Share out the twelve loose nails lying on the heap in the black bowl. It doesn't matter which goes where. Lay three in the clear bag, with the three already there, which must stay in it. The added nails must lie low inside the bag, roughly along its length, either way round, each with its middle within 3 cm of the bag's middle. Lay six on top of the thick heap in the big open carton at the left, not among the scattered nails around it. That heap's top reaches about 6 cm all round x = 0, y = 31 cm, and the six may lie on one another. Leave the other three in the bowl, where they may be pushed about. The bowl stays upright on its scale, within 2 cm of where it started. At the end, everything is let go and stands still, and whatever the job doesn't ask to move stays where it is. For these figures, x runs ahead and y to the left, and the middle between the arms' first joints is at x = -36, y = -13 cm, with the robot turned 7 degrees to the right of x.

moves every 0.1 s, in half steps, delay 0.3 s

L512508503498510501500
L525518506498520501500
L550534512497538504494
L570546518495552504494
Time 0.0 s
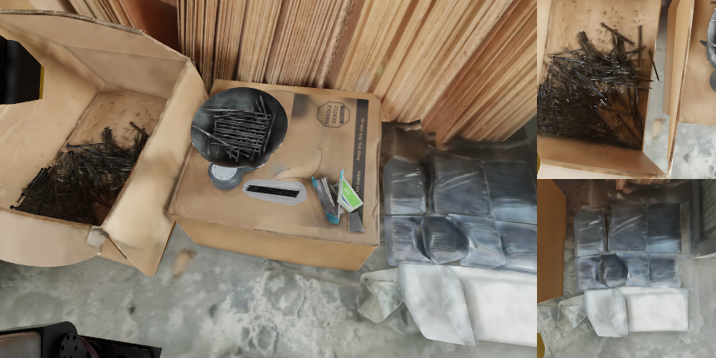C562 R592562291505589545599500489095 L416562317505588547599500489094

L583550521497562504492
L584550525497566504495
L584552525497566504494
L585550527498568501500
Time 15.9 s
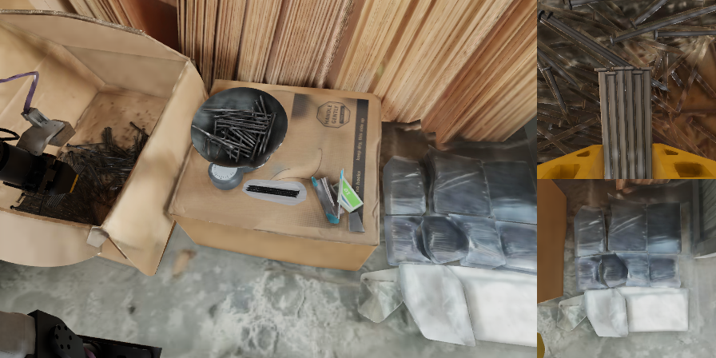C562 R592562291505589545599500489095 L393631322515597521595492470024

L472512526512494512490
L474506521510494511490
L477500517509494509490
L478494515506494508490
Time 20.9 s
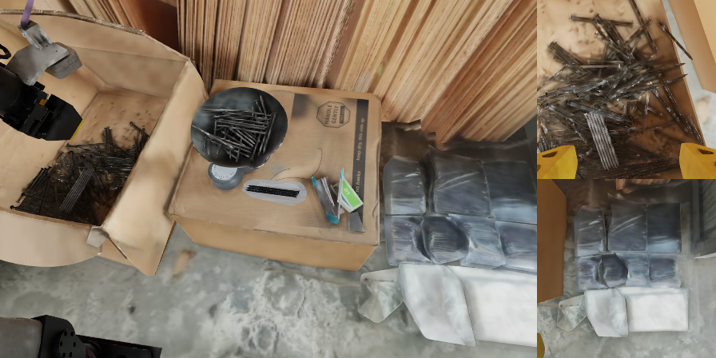C562 R592562291505589545599500489095 L412596332515595527582503443054

L626488490501570497500
L626496492499570498500
L627502489497570499500
L627500487497570499500
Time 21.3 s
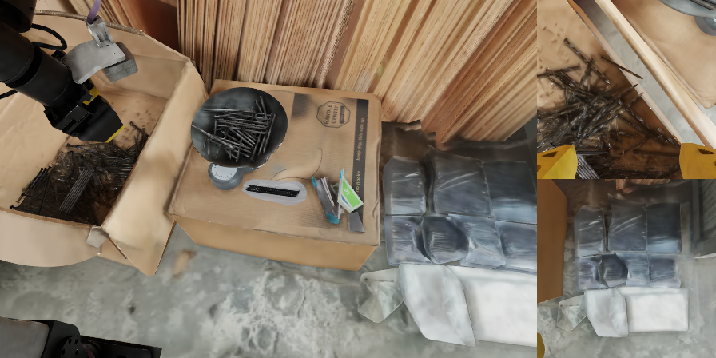C562 R592562291505589545599500489095 L432593331522595521558504419054

L622506496496570497500
L617514505496570497500
L610534524495570498500
L605548535495570498500
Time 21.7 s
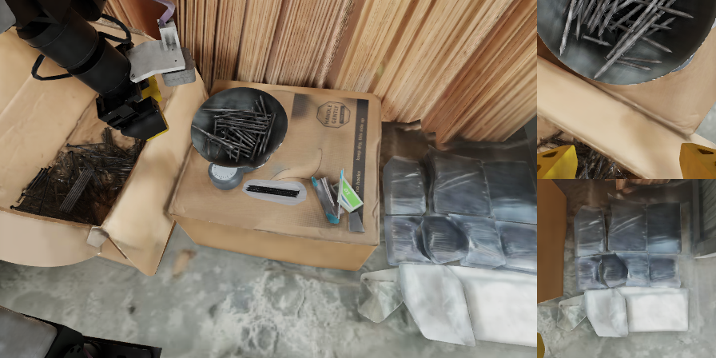C562 R592562291505589545599500489095 L452593331527595513527506404054

L588564536495562498500
L568574528495554498500
L542572509495536498500
L527564501496524495500
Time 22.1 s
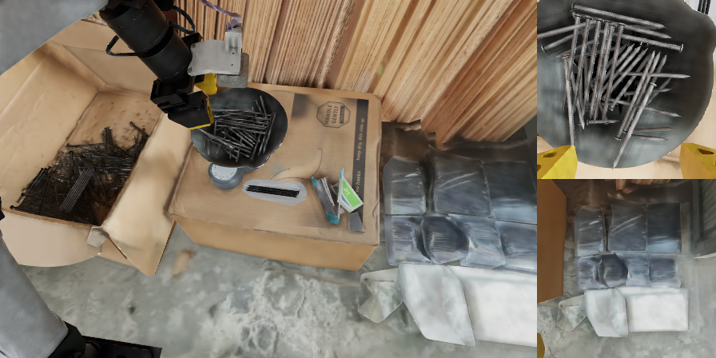C562 R592562291505589545599500489095 L470599339529596504494506400054

L520548495497516495500
L516544492496512495500
L515534491496510495500
L515526489494508496500
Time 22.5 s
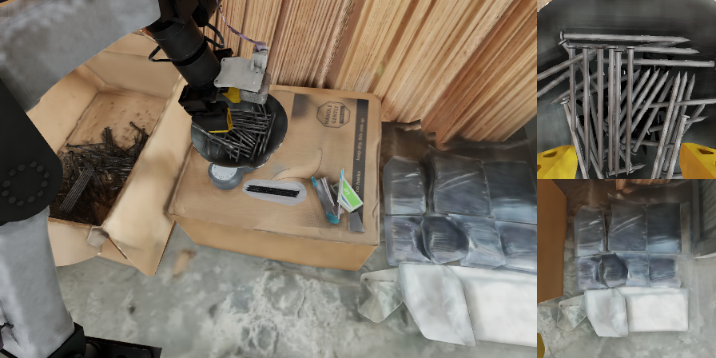C562 R592562291505589545599500489095 L475609342528596498479504402054

L514520487494508496500
L513518485494506496500
L513518485492506497500
L512518483492506497500
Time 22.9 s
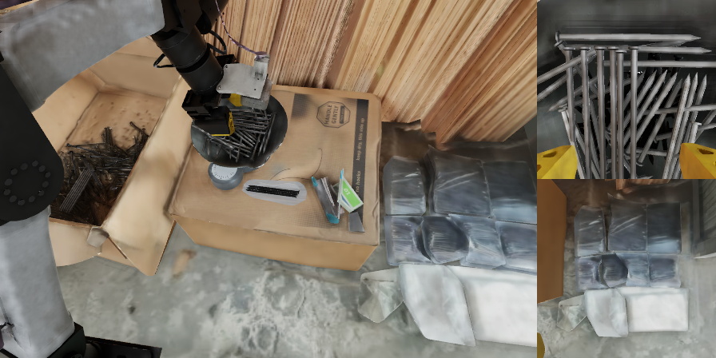C562 R592562291505589545599500489095 L475612343528596499478506403054

L512516483492506497500
L512516483492506497500
L512516483492506497500
L511516482492506497500
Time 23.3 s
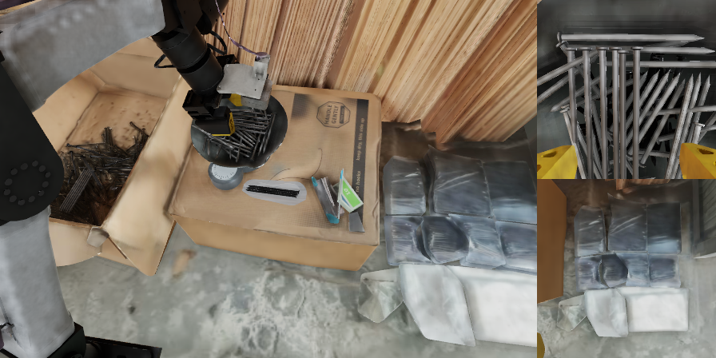C562 R592562291505589545599500489095 L475612344529596500477506403054

L510514484492506497500
L508512488493504499500
L505508491
L505504491
L505502491
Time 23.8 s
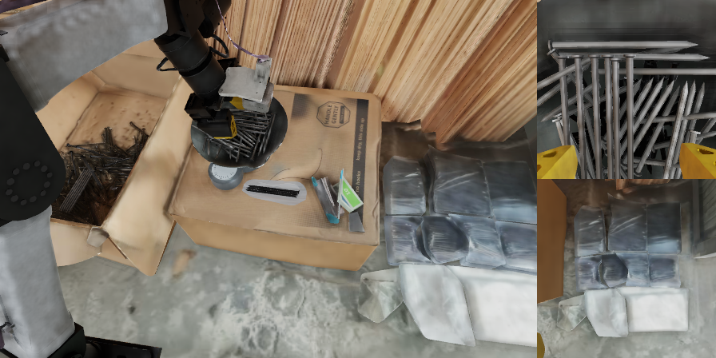C562 R592562291505589545599500489095 L476613342530596498476505403054

L504502494
L504502494
L503502492
L503502492
L503502492
L503502492
L504502494
L504502494
L504502494
L502500495
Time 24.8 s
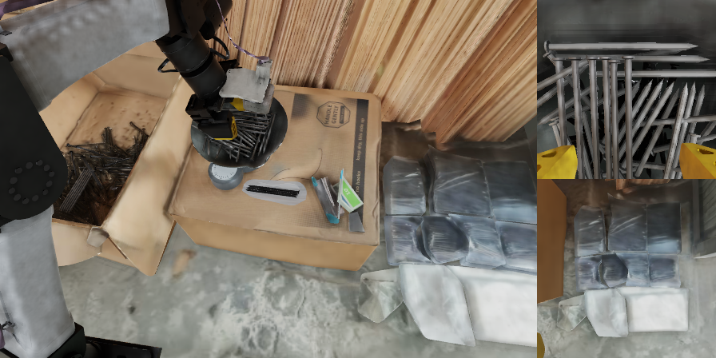C562 R592562291505589545599500489095 L476614342530595497476504403054

L502500495
L500500496
L500500496
L500504496498502501484
L500508496498502501484
L500512496498502501491
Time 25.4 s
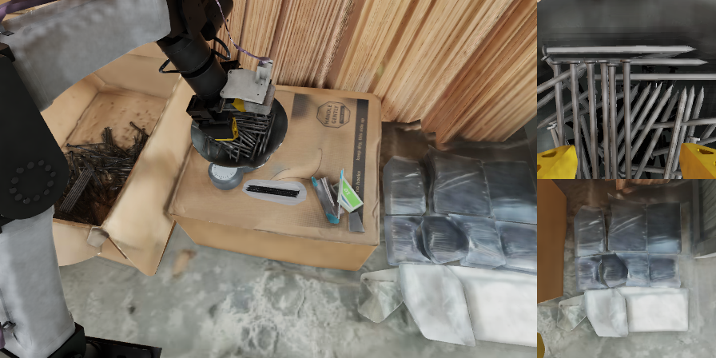C562 R592562291505589545599500489095 L477614342530595496476504403054

L500516496
L500516496
L502514499
L502514499
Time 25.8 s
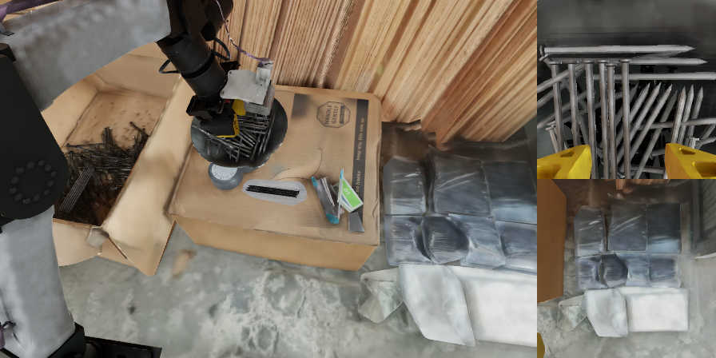C562 R592562291505589545599500489095 L477615342530595496475504403038

L503514501
L502514499
L503512501
L503514501
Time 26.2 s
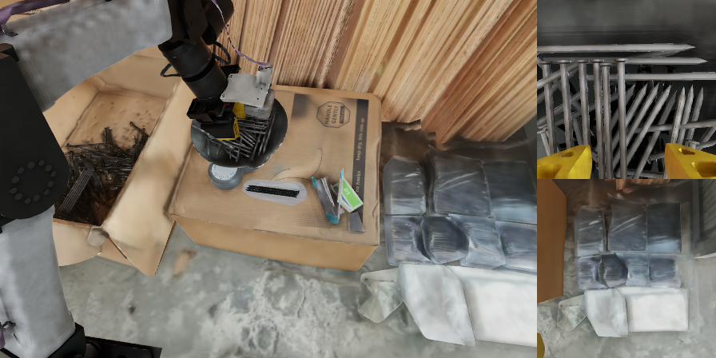C562 R592562291505589545599500489095 L476616341530595495475503403038

L502514499
L502516499
L502514499
L503514501
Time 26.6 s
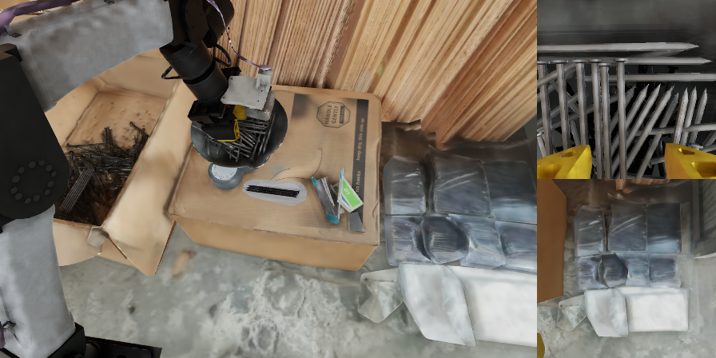C562 R592562291505589545599500489095 L477617341530595496475503403038

L503514501
L502516499
L500500500
hold
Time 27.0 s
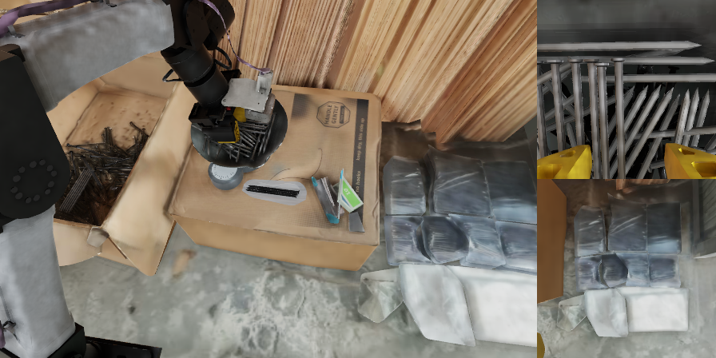C562 R592562291505589545599500489095 L477618341530595495475503403038

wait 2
L499500494498500501495
L497500488494500501495
L495502485492500502494
L494502478490500502500
L494502478490500502493
L495504480490500502495
L495506485492500502500
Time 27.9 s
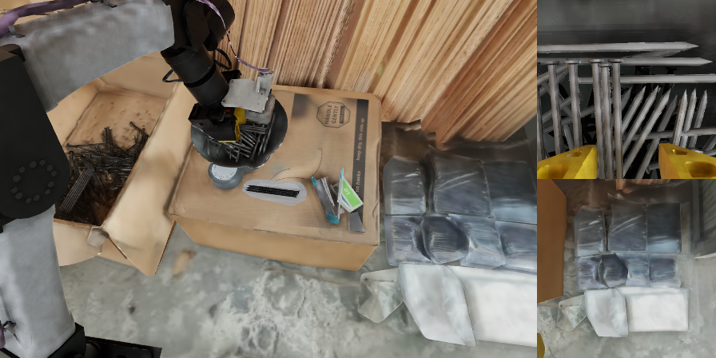C562 R592562291505589545599500489095 L476618341530595495475502403031

L497510488494500501500
L498512490
L497516493
L497514493
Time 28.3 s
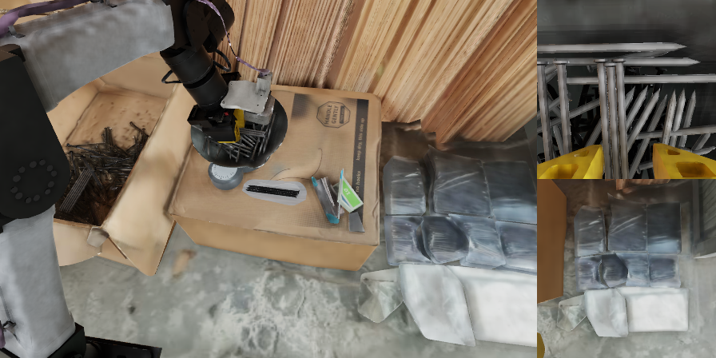C562 R592562291505589545599500489095 L476618340529595493475500403026

L497512495
L497510495
L497510495
L497510495
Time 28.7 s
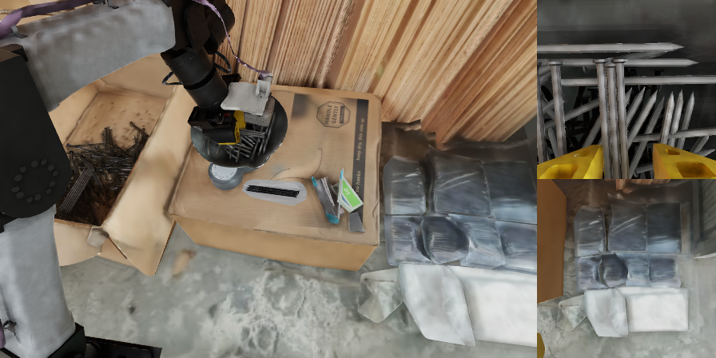C562 R592562291505589545599500489095 L476619339529595492475499403026

L497510495
L497510495
L497510495
L497510495
L497510495498500501493
L497510495499500503493
L497510493497500504489
L495510494497500504492
L495510494497500504484
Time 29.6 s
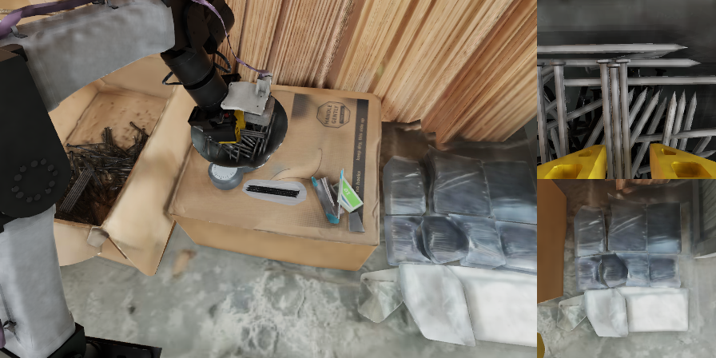C562 R592562291505589545599500489095 L476619340530595492475500403021

L495510494497500504487
L495510494498500505488
L495510494498500505488
L495510494497500504488
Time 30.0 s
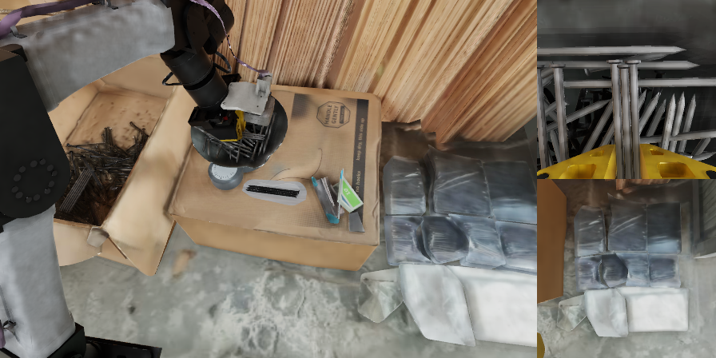C562 R592562291505589545599500489095 L477619339531595492475500403012

L495498494
L494486492
L495458489
L495430485
L503400472509496500490
L510382460519494498490
L521398431535490495490
L528416418549484492490
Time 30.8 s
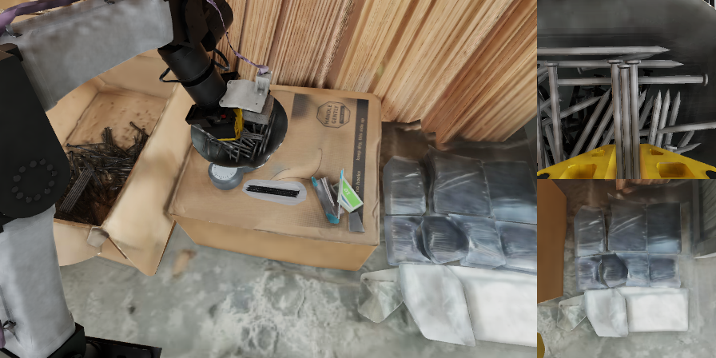C562 R592562291505589545599500489095 L476616338530595490475498403012

L536454415555480490490
L545478435560474487490
L546498466551472487490
L542506485540472486490
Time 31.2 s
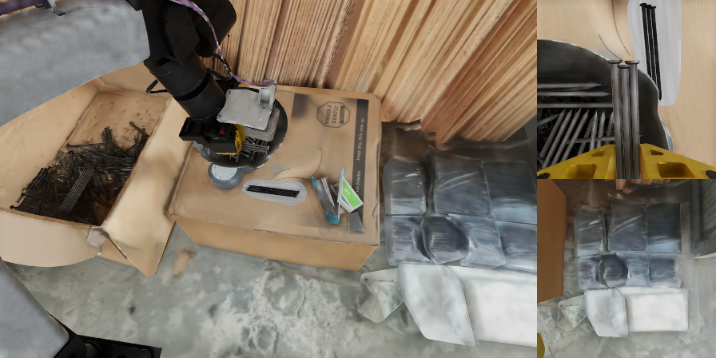C562 R592562291505589545599500489095 L479607322530595499474507404012

L536496510533474485490
L527488516526476486490
L521472526525480486490
L518460529523484487490
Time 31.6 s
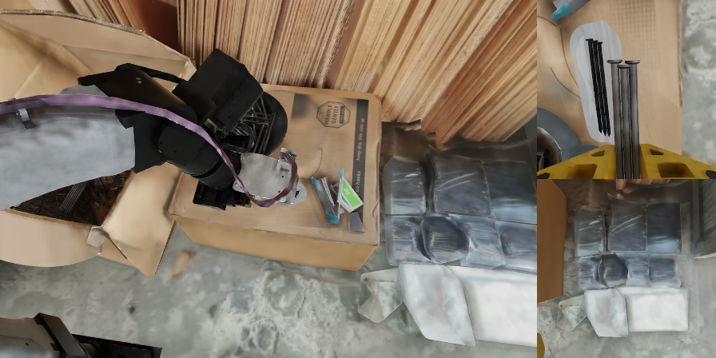C562 R592562291505589545599500489095 L484614306530595513478520405012

L514456531521488488490
L511456528517490490490
L509458524515492491490
L508458523515492491490
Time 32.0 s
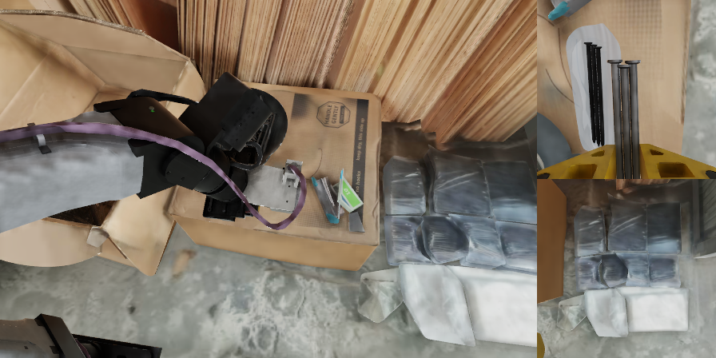C562 R592562291505589545599500489095 L486616306530594518484524404012

L508458523515492491490
L508458523515492491490
L508458523515492491490
L508460523515492491490
L508458523515494491490
L508458523515494491490
L508458523515494491490
L508458523515494491490
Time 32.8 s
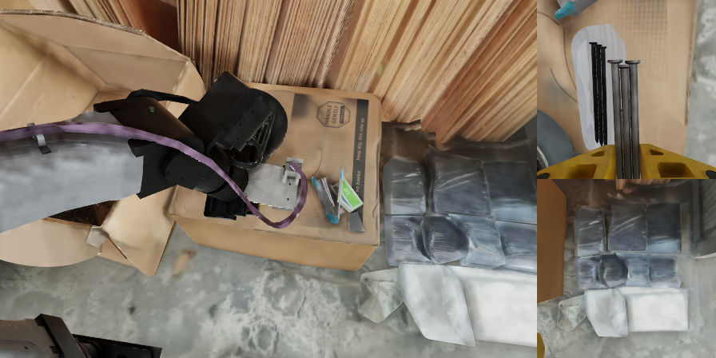C562 R592562291505589545599500489095 L486616306530593519485524404012

L508458523515494491490
L508458523515494491490
L507462521515494491490
L507474519511494495490
L506486513507496497490
L504494509
L505494506
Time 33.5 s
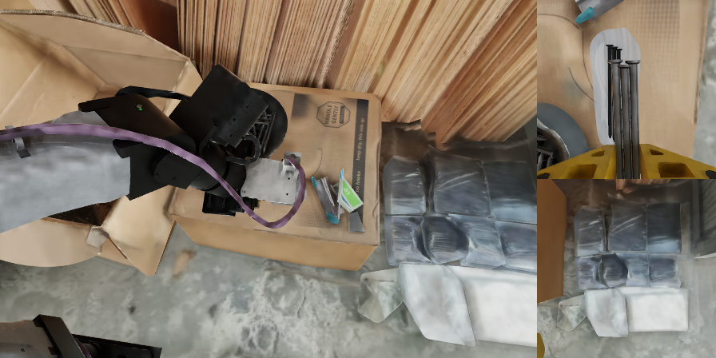C562 R592562291505589545599500489095 L486612307533591524487529405012

L505494506
L504494505
L504494505
L504494505
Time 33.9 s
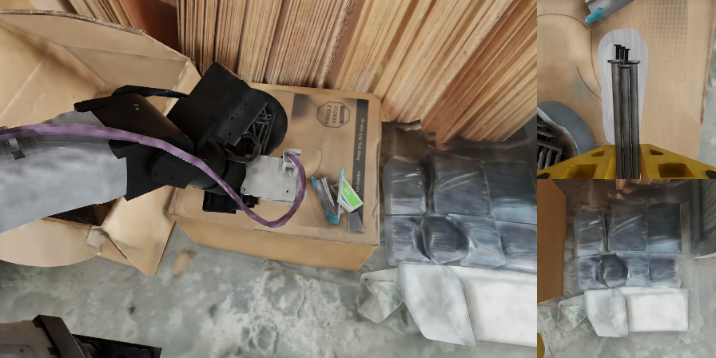C562 R592562291505589545599500489095 L486612308533591525488531406012

L512506508506498499490
L521518508510498498490
L530538512514498498490
L530560512517496499490
L524576522513496500490
L521580530512496501490
L514564535508496498490
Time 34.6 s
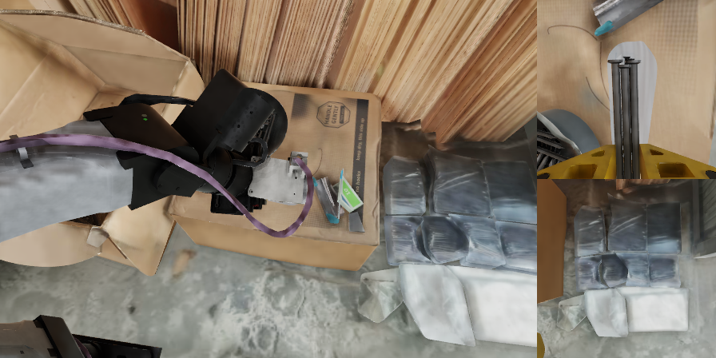C562 R592562291505589545599500489095 L489613309535589531489536408012

L513552532506496499490
L507538525
L501534522
L496530515
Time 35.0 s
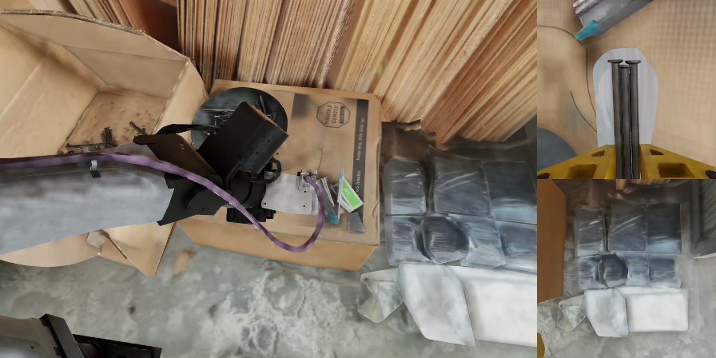C562 R592562291505589545599500489095 L492624311534588534489540409012

L493528510
L492526506
L488526503
L488526503498500505514
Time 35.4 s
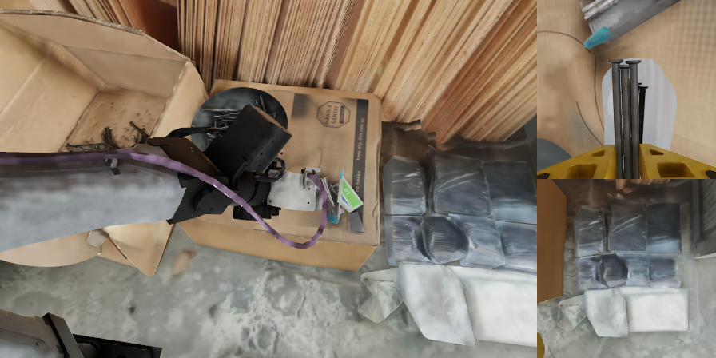C562 R592562291505589545599500489095 L494626314535586536491542410012

L487526501498500505508
L487526501498500505506
L487528501496500506500
L487526500496500506500
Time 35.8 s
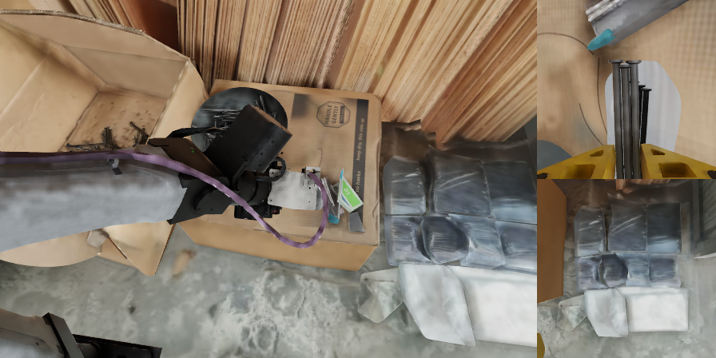C562 R592562291505589545599500489095 L494626314536586537491543410017

L487526500496500506500
L488526499496500506500
L489514494496500506500
L488502488496500506500
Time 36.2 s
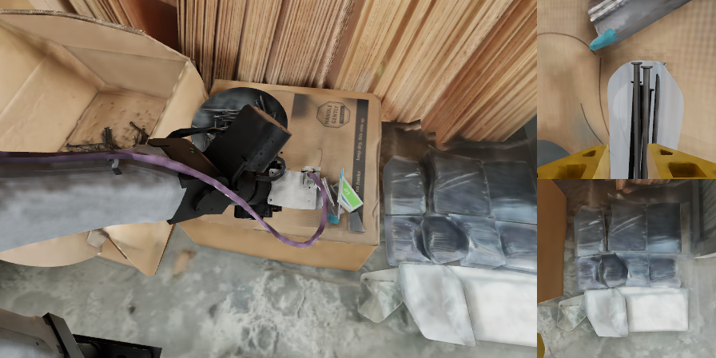C562 R592562291505589545599500489095 L494626314536585537491543410020

L484472474496500506500
L480442463
L475412456
L472402454
L467418458496498506500
L464440460495498509500
